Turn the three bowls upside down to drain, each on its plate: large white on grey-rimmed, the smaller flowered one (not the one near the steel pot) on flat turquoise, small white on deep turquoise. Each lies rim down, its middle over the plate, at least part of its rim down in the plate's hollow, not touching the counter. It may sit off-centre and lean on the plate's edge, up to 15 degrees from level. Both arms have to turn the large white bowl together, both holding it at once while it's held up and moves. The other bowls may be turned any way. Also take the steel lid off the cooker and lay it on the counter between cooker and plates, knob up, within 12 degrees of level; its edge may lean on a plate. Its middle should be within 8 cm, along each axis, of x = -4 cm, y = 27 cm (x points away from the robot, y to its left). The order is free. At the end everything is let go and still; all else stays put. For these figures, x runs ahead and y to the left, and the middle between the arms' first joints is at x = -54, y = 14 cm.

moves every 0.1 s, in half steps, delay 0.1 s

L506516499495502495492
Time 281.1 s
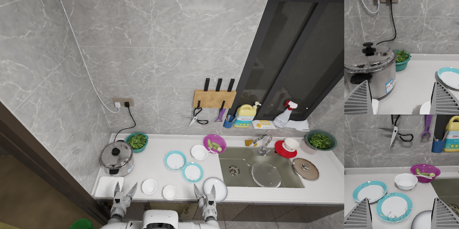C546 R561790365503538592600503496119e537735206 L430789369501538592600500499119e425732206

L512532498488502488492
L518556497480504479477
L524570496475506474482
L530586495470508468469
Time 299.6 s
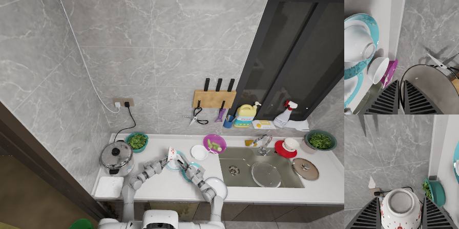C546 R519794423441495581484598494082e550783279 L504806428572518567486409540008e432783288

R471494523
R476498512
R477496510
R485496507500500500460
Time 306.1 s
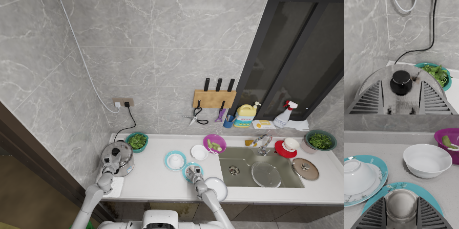C546 R552837417496564577600502503059e580777274 L394783421482547586598500520073e377751269

hold
R502500500500500500525 L497512517
R502500500500500500525 L492522536
R500500500500500500524 L486524547
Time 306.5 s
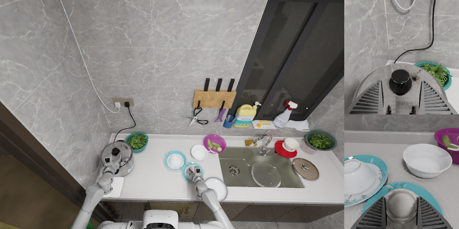C546 R553837417496564577600502504069e580777274 L395785423483548586598500520073e378752271

R500500500500500500505 L484520551502496500500
R501474492 L486516547
R501450484 L485510545
R498442500498490488492 L488508536
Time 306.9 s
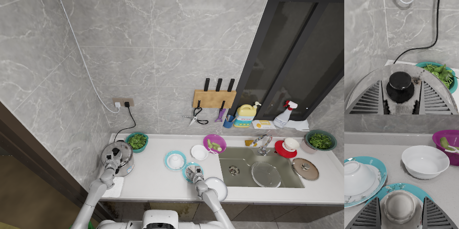C546 R553834416497563577600502503082e580777275 L393791431482548586598500521073e378753278

R498444523494482477492 L489508532
R502452559494474466482 L491502520502500500460
R503466581493470459488 L493496509502500500460
R516474595495470456481 L494496503500498500460
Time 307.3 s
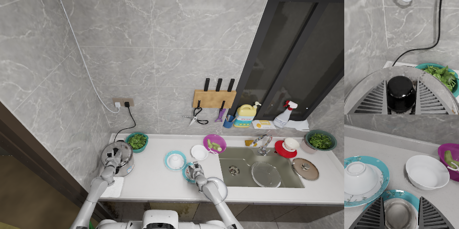C546 R553827421497568573597485517064e584774287 L392792436482548586598500520050e378753282

R517472603495470456487 L496498501500498498460
R521500600496478466489 L498498500500500498460
R521522602500488478500 L498500500500500500460
R513528575503494491500 L500474500e503504504
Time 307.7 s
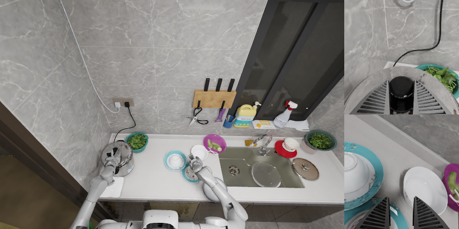C546 R555830437503572569585462536044e587767308 L391792436482548586598500521045e378753283

R502520550e493486534 L500448500
R498512525 L535438490502506500490
R498500512 L567448477502512500490
R494498503 L599474463500518500490
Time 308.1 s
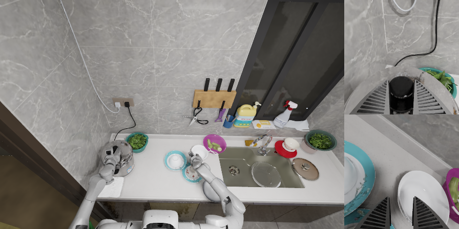C546 R557834445503571570584459537043e587765314 L395783435484548586598500519045e378753283

R494500501 L616496454498522500490
R494500501 L626508451498524500490
R496500501 L623508449500524500490e515522481
L621508449500524500490e518524485
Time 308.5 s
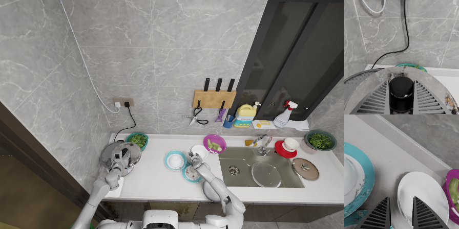C546 R556833446503571570584460537043e587765315 L418781427497547588600500504045e378754280

L625508449498524498490
L624504451500522500490
L622502453500522500490
L616514454500522500490
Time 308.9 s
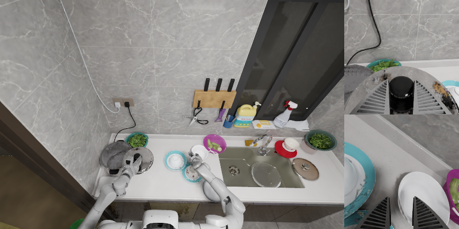C546 R556834446503571570584460537043e587765315 L443783417511548587599499488045e381758279

L610524457502520500490e516520501
Re505492507 L578562471502514500490e513514484
Re507492507 L550596482500508498490
R507492505 L518624489
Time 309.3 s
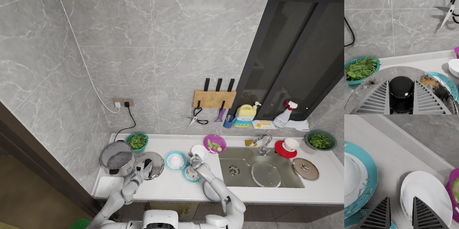C546 R556834445502571570584460538043e587764315 L463792410522547585597500475045e384760278

L503628495
L494630499
L494630499
L494612501
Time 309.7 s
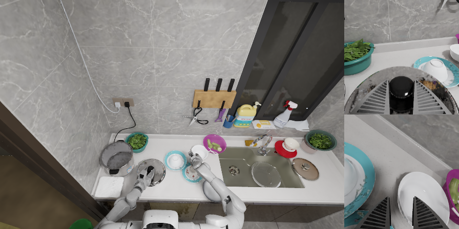C546 R556834446503571570584460537043e588764315 L464819408523548585597500474045e385762275

L496594503e529528493
L497560507e525524494
L501540504
L501524506
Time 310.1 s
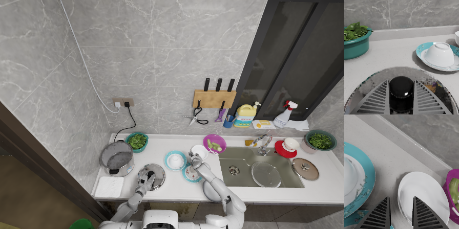C546 R556834446503571570584460537043e588764315 L464836408522549584597500474045e390766274

L501520506
L501514504
L501512504
L501506504
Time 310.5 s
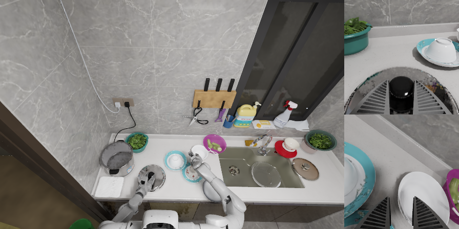C546 R556834446503571570584460537043e588764315 L464841408522549585597500475045e391767275

hold
hold
hold
R498516514 L502500500500500500530
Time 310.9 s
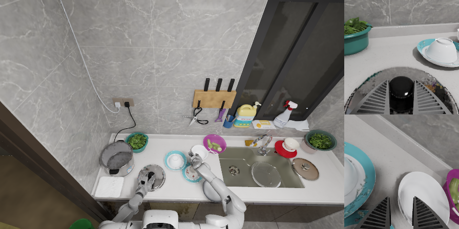C546 R556834446503571570584460537043e587764316 L464841409522548585597500475045e392767275

R499530529500500498500 L502500500500500500530
R500534538 L500500500500500500528
R499532541 L498500502500500500507
R501532540500502500487 L497474494
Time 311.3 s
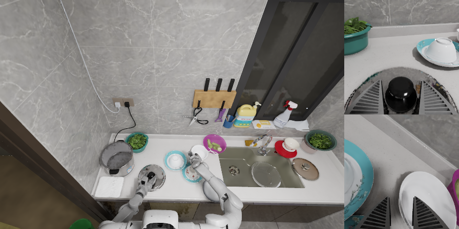C546 R556840450504572570583459538043e584764319 L464841409522548585597500475073e391767274

R500530538500502500487 L496446488
R497522531500500500489 L504424477496500490500
R498516525 L512412472493500483500
R498508514502500500472 L531430477487500468500
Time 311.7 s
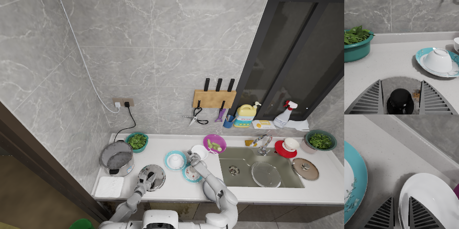C546 R557846456504572569583459537026e579764323 L464828407524547585597494476074e389764272

R499502506502500500475 L546456484482500454500
R500500502500500500492 L549464492481500448500
R502502500500500500493 L547462492481500448500
R502502502500500500493 L548460494482500450500e531524481
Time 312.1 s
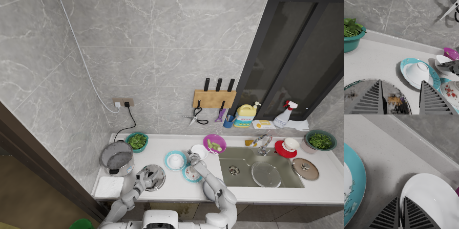C546 R556846458504572570583459537008e578764324 L472817405539546580590461479074e389764268

L548464494480498451500e538528484
R489486498 L552462493479498449500
R476472492 L548460496481498448500
R461472484 L546460498481498448500
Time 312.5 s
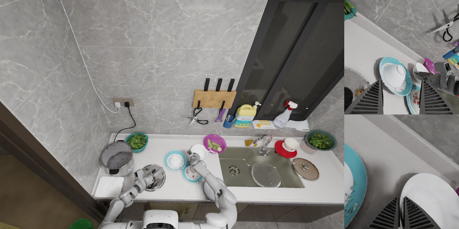C546 R555845457504571570583459537008e578764324 L482809404554539574569429487074e394768265

R454482477 L546460498481498448500
R454470477 L549458500483498448500
R461452482 L549460500483498448500
R475416486 L556464505481498448500
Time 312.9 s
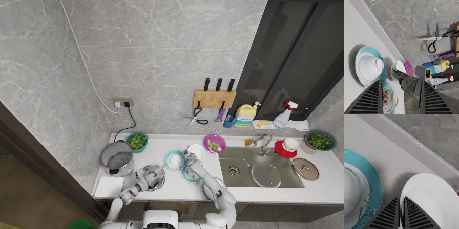C546 R547838454504571570583459537008e577765323 L492800404565526571538408499074e401772265

R481390485499500504493 L562466508481500448500
R496374478500502512493 L569468515481500448505
R507372470499502518493 L574470518483498448505
R513384457498502523493 L579472525483498446507
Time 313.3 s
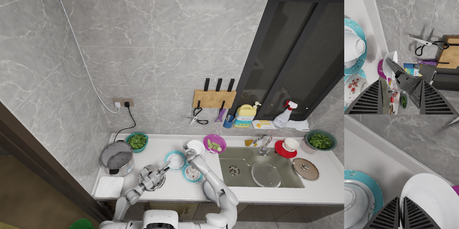C546 R543815451499572570586465536008e579762325 L505793406571510569502401512076e411778268

R516388453496502525493 L580476531481496446505
R516390451496502525493 L581476537481496448507e585522535
R526382459498504523493 L583476537481496448505
R531374466500506522493 L589472534483498446507
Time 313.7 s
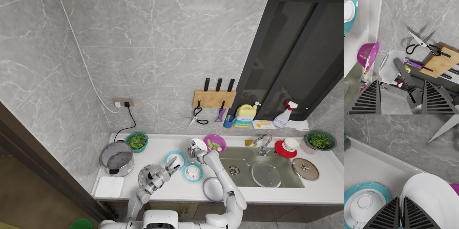C546 R544793441486573567592485536008e588757325 L521789412570493571466409525084e426782274

R529374465500506524493 L590474532483498446506
R525382467500504522493e569434487 L588474532483498446508
R521394468499504520493e575426477 L590472532483498446505
R525414482501506516493 L580474527486500454506
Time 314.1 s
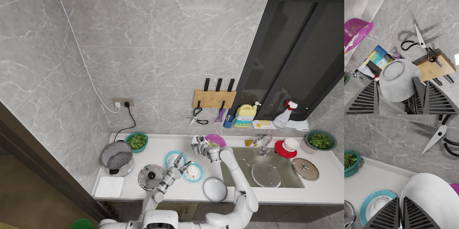C546 R546769433474570566594502534008e599746324 L538785418563478575435432534092e441783284

R523438490502504510493 L571474523487500460500e539486577
R509470494e534462482 L549480516491500471500e519488566
R506486501e531462481 L527496518493500485500
R509490503 L510498512497500492500
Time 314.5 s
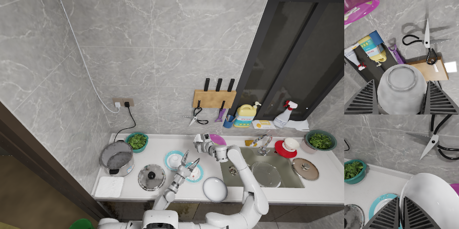C546 R548760430470569566594509533008e607738321 L550782422556469577421453539096e449781296

R507490503 L506492501
R498496500 L502494498
R496496501 L500494498
L500494498
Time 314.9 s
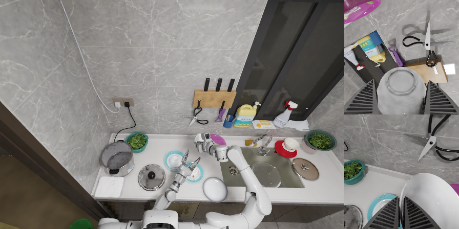C546 R549759430471568567594508532008e609735319 L551782423555469577420455539096e450780298

L500494498
L500496498
hold
hold
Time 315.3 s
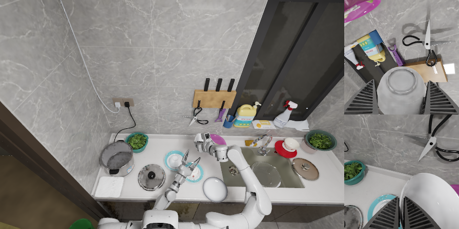C546 R549759431471568567594508532008e609735319 L551781423555468577420455539096e450780299

hold
hold
L513494518
L524486535
L532474547502500500500
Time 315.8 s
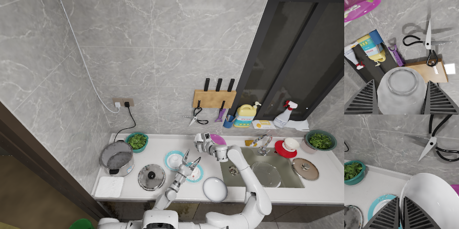C546 R549759431471568567594508533008e609735319 L553780425555468577420455539096e451779301

L533474553e510468584
L527476540e503474568
L509486531
L505490517
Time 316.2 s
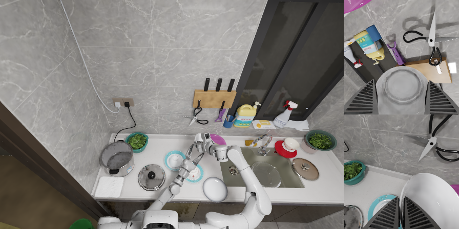C546 R549759431471568567594508533008e609735319 L559775432556467576419456540096e453775312

L510490509
L507492505500500500460
L503498504500500500460e498496511
L504502499500500502460
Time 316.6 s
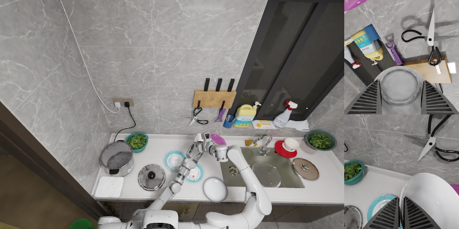C546 R549759431471568567594508532008e609735319 L559773433555467577419456539076e453774314

L502498500502500502460
L502498500502500502460
L504498499502500502460
L504498499
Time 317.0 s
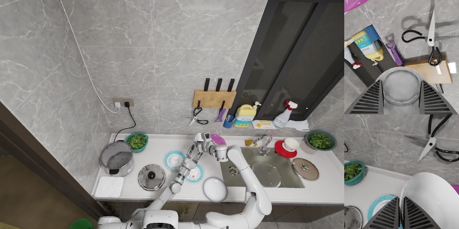C546 R549759431471568567594508532007e609735319 L559774433555467577419455539072e453774314

L504498499
L504498499
L504498499
L504498499
L504498499
L504498499
L504498497
R504502497503504508493 L504498499503506508490
R508500499507510515493 L504500499507510515490
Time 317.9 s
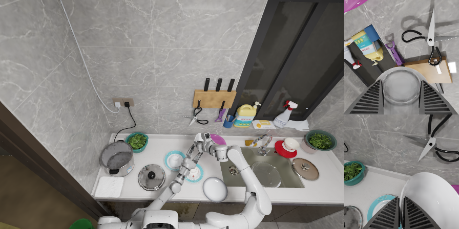C546 R549758431471567568594509532007e609736318 L560773434556467576420455539072e452774315

R514506498510518525493e523526421 L504506501512518524490
R518508497513524530493e515544406 L506508501515524532490e443490538
R522512496514526534493 L506510501516526538490
R523516494514526538493 L509514503517526540490
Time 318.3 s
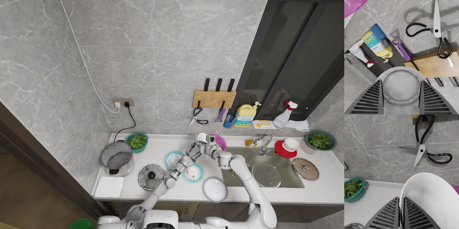C546 R552756431470555578595522522007e611743304 L560772434570471566434439544072e444773320

R527516491514526538493 L512512502519526539490
R527512489517524540493 L514506500521526539490
R528510487519522539493 L514504500523524539490
R530508485519522539493 L518500499525524538490
